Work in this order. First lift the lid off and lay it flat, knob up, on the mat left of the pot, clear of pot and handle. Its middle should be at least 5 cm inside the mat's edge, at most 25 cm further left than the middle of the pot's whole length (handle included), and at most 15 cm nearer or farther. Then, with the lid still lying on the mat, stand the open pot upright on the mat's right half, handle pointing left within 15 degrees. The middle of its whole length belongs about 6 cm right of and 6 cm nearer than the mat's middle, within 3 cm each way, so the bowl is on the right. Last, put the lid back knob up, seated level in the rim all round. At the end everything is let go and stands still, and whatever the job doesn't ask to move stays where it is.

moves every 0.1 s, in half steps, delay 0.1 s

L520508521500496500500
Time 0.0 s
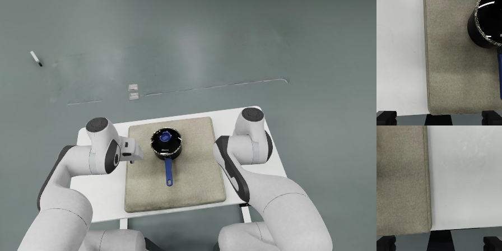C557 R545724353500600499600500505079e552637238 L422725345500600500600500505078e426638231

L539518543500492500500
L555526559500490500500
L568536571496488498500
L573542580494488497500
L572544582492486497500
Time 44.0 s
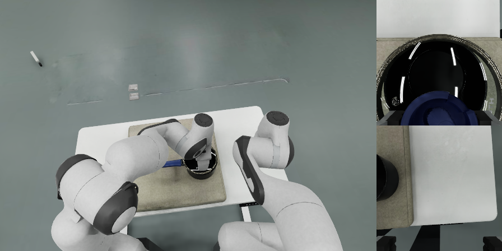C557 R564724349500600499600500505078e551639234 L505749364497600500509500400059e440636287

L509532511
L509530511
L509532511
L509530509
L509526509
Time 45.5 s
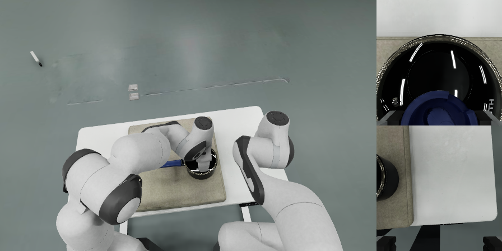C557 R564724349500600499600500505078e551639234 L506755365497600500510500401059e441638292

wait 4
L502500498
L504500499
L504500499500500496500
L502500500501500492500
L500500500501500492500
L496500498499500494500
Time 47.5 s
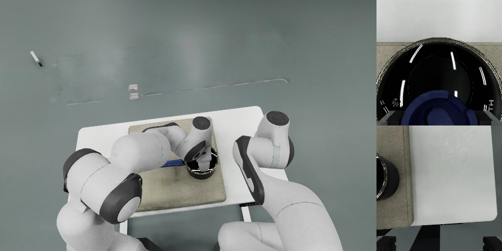C557 R564724349500600499600500505078e551639234 L508755366502600501510500401059e441638292

L497498496
L497498496
L496498498500500502519
L496498498500500502519
L498498498500500502513
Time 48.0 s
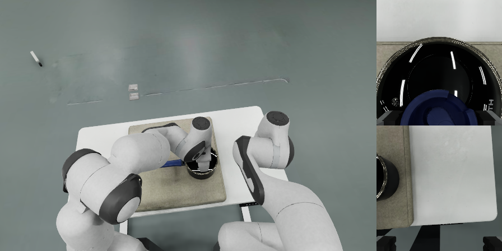C557 R564724349500600499600500505078e551639234 L507755365502600501510500401072e441638292

hold
L502496500
hold
hold
hold
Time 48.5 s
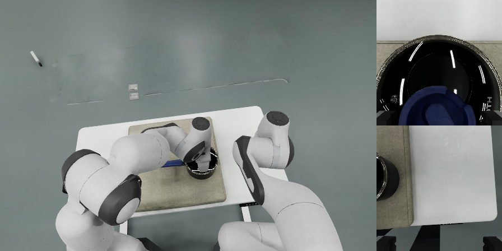C557 R564724349500600499600500505078e551639234 L507755365502600501510500401077e441637292

hold
hold
L500460502
L498418502
L490382503
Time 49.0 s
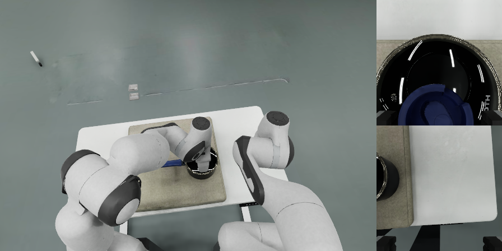C557 R564724349500600499600500505078e551639234 L506753365501600500510500401077e441637290

L482362502
L484396500
L488440499
L496482500
L502508502
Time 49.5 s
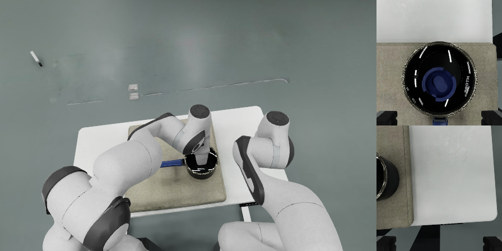C557 R564724349500600499600500505078e551639234 L504733365500600502510502401077e437633278

L502516502495500495500
L504516502495500495500
L503514504
L503510504
L505506505
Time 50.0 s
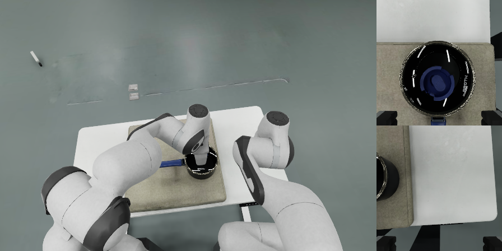C557 R564724349500600499600500505078e551639234 L503734364501600500510500401077e437633278

L507500505
L505496505
L505496505
L503496504
L501496504
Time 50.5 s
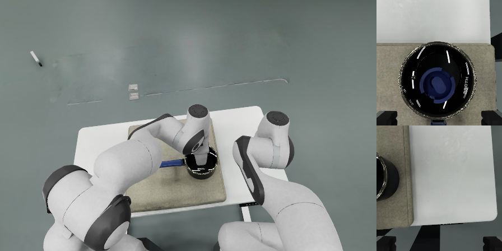C557 R564724349500600499600500505078e551639234 L504735365501600500510500401077e437633279

L502496502
hold
hold
hold
hold
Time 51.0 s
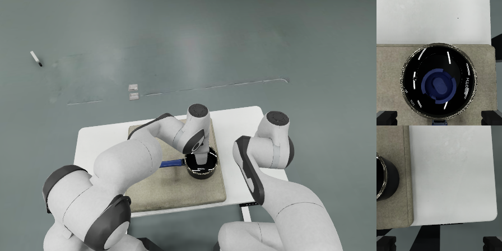C557 R564724349500600499600500505078e551639234 L504735365502600500510500401077e437633279

hold
hold
hold
hold
hold
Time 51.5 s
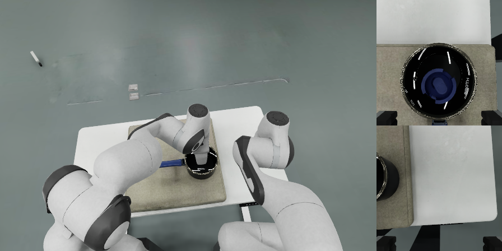C557 R564724349500600499600500505078e551639234 L504735365502600500510500401077e437633279

hold
hold
hold
hold
hold
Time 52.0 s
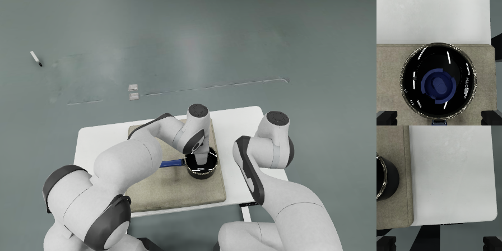C557 R564724349500600499600500505078e551639234 L504735365502600500510500401077e437633279

done
